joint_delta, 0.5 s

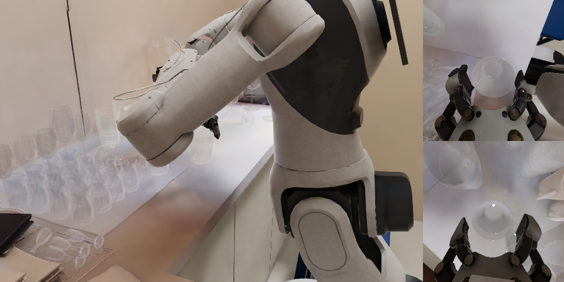R joints -152 44 130 -84 3 -24 25, 515 -239 111, 28 41 -87, 83 -56 0, 108. L joints 37 -58 -21 -120 37 0 -71, 295 -29 119, 12 -48 -87, -97 -24 0, 94. Camera -185 946 509, 39 -85 -35, -91 -41 -1

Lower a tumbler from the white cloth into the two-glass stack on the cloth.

R546479503475516485534501 L402435490569447581465470
